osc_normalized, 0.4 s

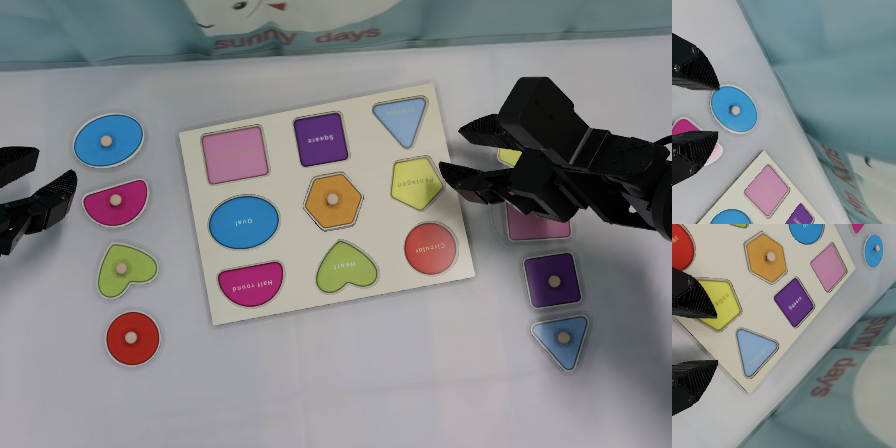R 371 -138 54, 41 49 -77, 77 -64 0, 37. L 406 290 104, 50 -41 -76, -64 -77 0, 37. Camera 157 34 952, 18 -3 -98, -16 -99 0

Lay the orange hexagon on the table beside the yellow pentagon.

[-0.033, 0.364, 0.001, -0.001, 0.005, 0.085, 0.29, 0.000, 0.000, 0.000, 0.000, 0.000, 0.000, 0.28]
